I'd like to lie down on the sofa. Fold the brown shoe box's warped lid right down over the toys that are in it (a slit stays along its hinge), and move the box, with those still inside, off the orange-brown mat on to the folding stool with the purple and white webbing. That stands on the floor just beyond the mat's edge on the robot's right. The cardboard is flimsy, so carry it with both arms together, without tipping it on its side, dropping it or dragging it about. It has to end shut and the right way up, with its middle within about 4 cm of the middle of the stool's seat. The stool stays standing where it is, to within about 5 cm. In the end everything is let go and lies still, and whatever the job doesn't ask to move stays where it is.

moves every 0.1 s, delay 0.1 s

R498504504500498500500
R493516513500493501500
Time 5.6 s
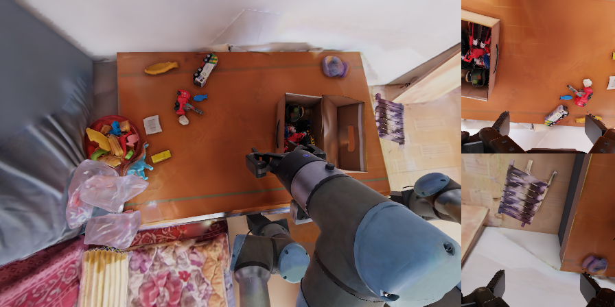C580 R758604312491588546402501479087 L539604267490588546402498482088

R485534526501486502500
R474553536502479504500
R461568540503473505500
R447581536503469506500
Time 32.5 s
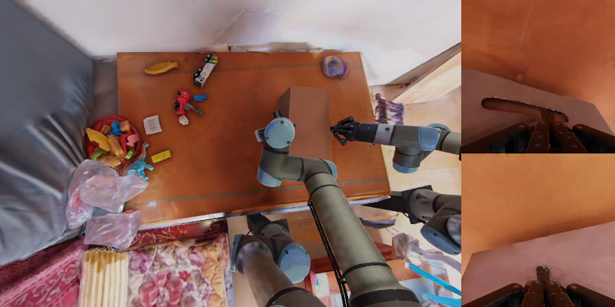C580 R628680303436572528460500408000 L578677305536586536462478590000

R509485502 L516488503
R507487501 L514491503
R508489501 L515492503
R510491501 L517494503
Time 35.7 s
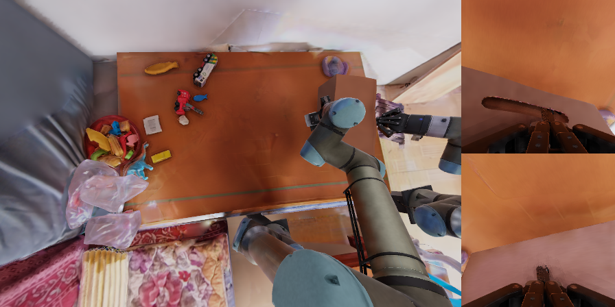C580 R670671310437571532455500411000 L620668315538586534468478592000

R513496502 L521499503
R513496501 L521498503500502500500
R513497502501500501500 L521498503
R513497502 L521499503
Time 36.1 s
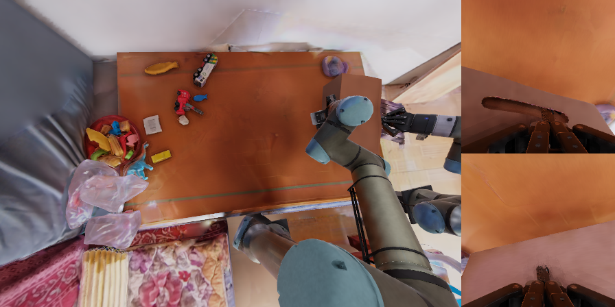C580 R675671311438571532454500411000 L625668317538586534468478592000

R510497502 L518500502
R510496501500500501500 L518499502
R511497502 L519499502500502499500
R513497502 L521499503
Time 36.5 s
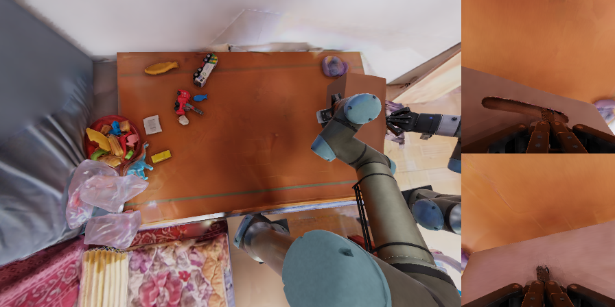C580 R681671312438572533453500412000 L630668318538586533469478593000

R513497502501500501500 L521499503
R513496502 L521499503
R513497502 L521499502
R511497502 L518499501
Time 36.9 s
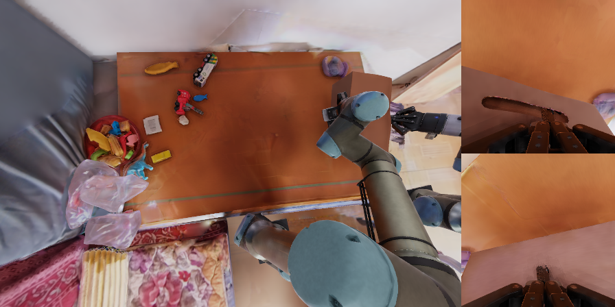C580 R686671313438571533453500412000 L636668319538586533470478593000

R510497502500500501500 L518499502500502499500
R511497502 L519499502
R513497502500501501500 L521499503
R513497502 L522499502
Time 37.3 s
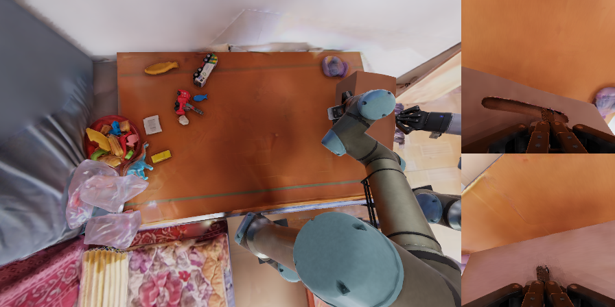C580 R691671314439572533452500412000 L641668321539586533471478593000

R513497502 L521499503499502499500
R513497502 L521499502
R511497502 L519499501
R511498502501501501500 L519499501
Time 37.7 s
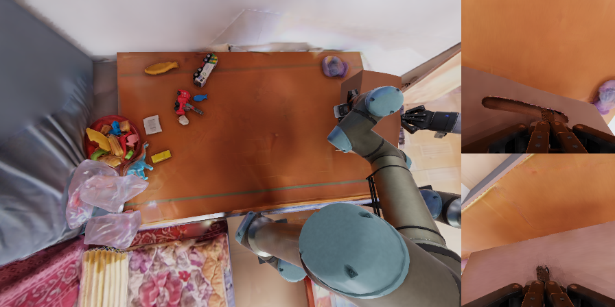C580 R697671315439572534451500413000 L647668322539586532472479593000

R511498502 L519499502
R513497502 L521499502500502500500
R513497502 L521500502
R513497503 L521500502
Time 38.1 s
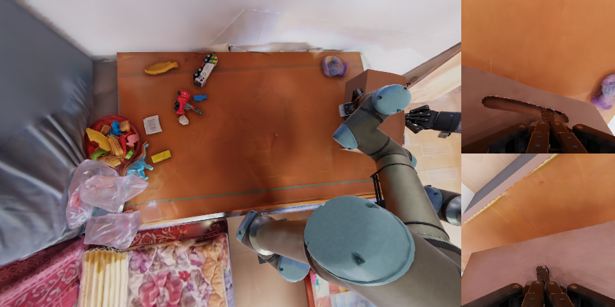C580 R701671315439572535450500413000 L652668323539586532472479594000

R513497503 L521500502
R510496503 L518499501
R510496503501501501500 L518499501500502499500
R511496503 L519499501
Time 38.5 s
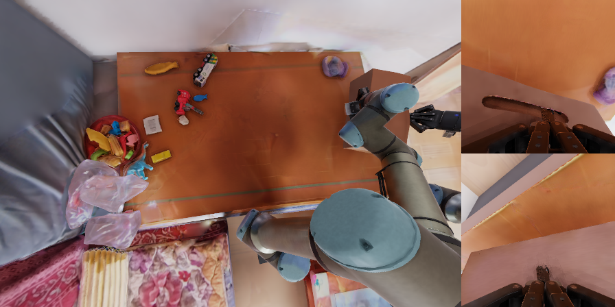C580 R707671316439572535450500413000 L657668325539586531473478594000

R514497503 L522499502
R513498502 L522499501
R513497503 L522499502
R513497503500501501500 L521500501500502499500
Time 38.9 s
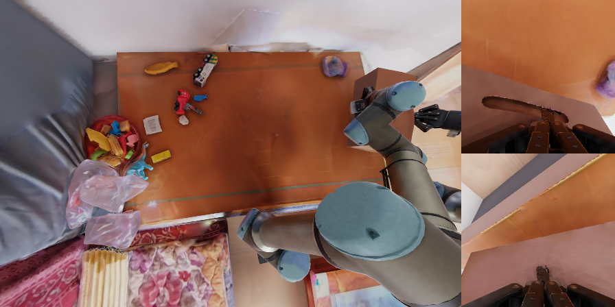C580 R713671317440572536449500414000 L663668326540586531473478594000

R511496503 L519499501
R511497503 L519499501
R512497504 L520499501
R513497504 L522499502
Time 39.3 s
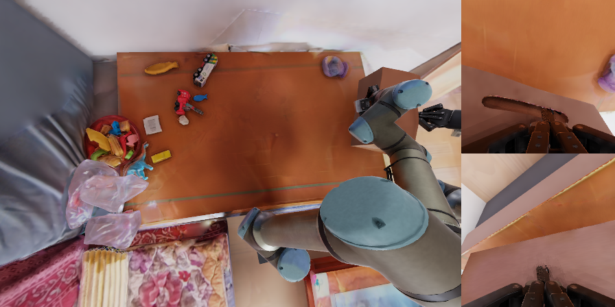C580 R717671318440572536448500414000 L668668328540586531474478594000

R513497504 L521499501500502500500
R513497503501501501500 L521499501
R513497503 L522500501
R511497503 L519500501
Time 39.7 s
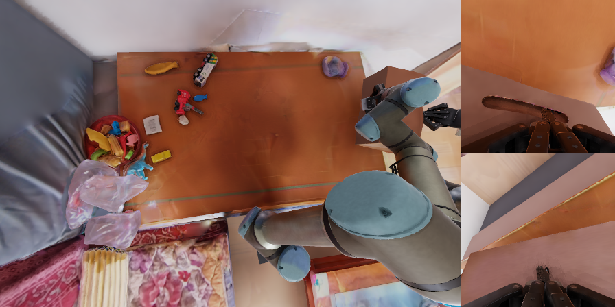C580 R723671319441572536448500415000 L673668329540586531475478594000

R510497503 L519500501499502499500
R511497503 L519499500
R513497504 L522499501
R514498504501501501500 L522499500
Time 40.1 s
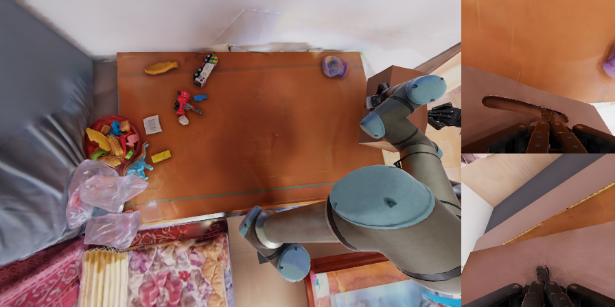C580 R728671320441572537447500415000 L678668330541586530476479595000

R514498504 L522499501
R514498503 L522500500500502499500
R512498503 L520500501
R512498503 L521500501
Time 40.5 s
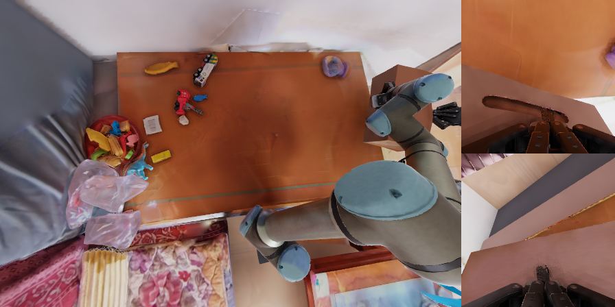C580 R734671321441572538447500415000 L684668332541586530477478595000

R512498503500501501500 L521499500
R513498503 L522499500500502500500
R514498503 L522499500
R514498503 L523500501
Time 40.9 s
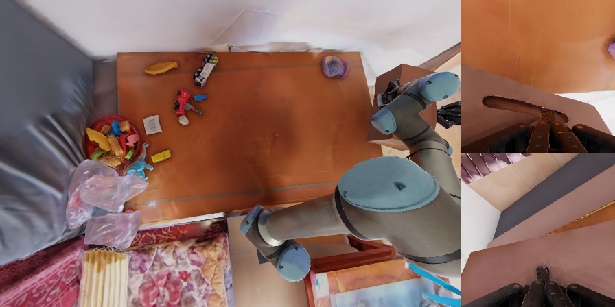C580 R739671322441572538446500416000 L690668333541586530477478595000

R514499503501501501500 L523500500
R512499503 L521500500500502499500
R512499503 L521499499
R512498503 L521499500
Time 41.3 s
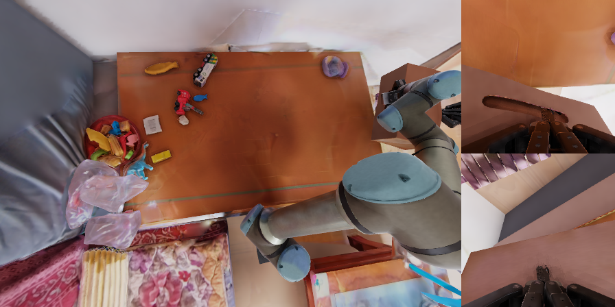C580 R744671323442571539445500417000 L695668335541586529478478595000

R514499504 L523500500
R514499503500501501500 L523500500
R513500503 L523500500499502499500
R513499503 L522500500
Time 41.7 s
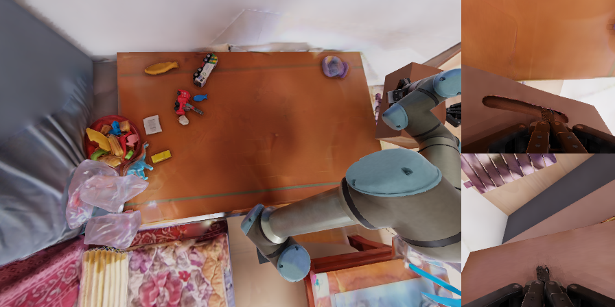C580 R751671324442571539444500417000 L702668336541586529479478595000

R512499503 L521500499
R512500503 L521501498
R512502503500501501500 L521502499500502500500
R513503503 L522503500
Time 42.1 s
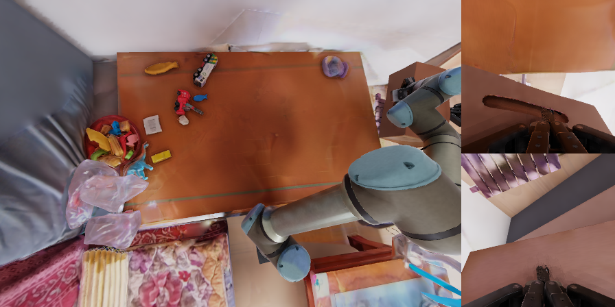C580 R755671325442571539444500417000 L706668337542586528480479595000

R513502503 L523503499
R514502503 L523503499
R513502503500501501500 L523503499500502499500
R512502502 L521503499
